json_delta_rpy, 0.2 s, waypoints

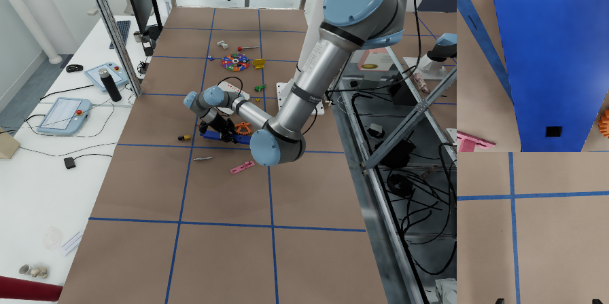R 449 -847 226, -2 -9 -100, -6 -99 9, 88. L 372 368 56, -69 14 -71, -20 -98 1, 41. Camera 383 1114 1006, 2 -57 -82, -100 -4 0

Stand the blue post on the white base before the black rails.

{"left": {"position": {"x": 1.6, "y": -40.0, "z": 40.0}, "rotation": {"roll": -10.1, "pitch": -4.9, "yaw": -7.3}, "grip": 0.01}}
